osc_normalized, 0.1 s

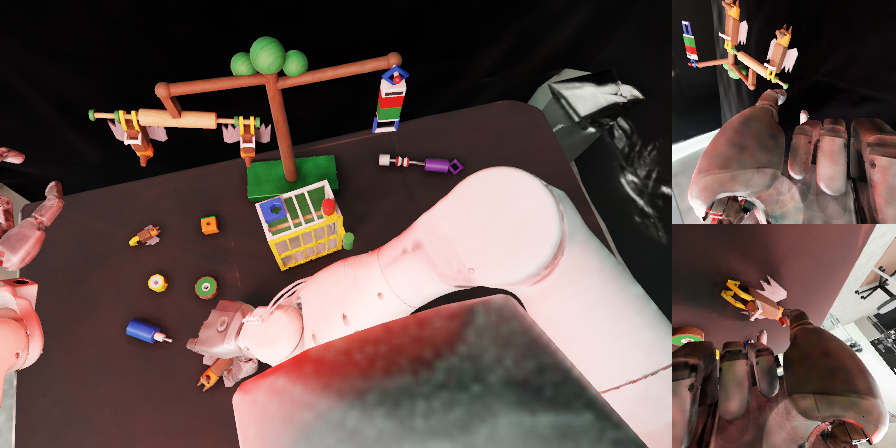R 283 216 55, -18 27 -94, -84 -55 0, 41, tips -47 -72 200, -42 -119 199, -23 -78 100, -3 -80 92, 15 -86 82. L 543 345 322, 74 -55 -38, 66 54 51, 42, tips -46 77 196, -45 127 198, -19 78 98, 0 79 93, 19 85 82. Camera 190 34 806, 35 -10 -93, -27 -96 0

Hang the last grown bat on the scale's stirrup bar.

[-0.002, 0.002, 0.001, 0.000, 0.000, 0.000, 0.08, 0.000, 0.000, 0.000, -0.002, -0.006, 0.001, 0.000, 0.000, 0.000, 0.000, 0.000, 0.000, 0.000, 0.000, 0.000, 0.000, 0.000, 0.000, 0.000, 0.000, 0.000, 0.09, 0.000, 0.000, 0.000, 0.000, 0.000, 0.000, 0.000, 0.000, 0.000, 0.000, 0.000, 0.000, 0.000, 0.000, 0.000]
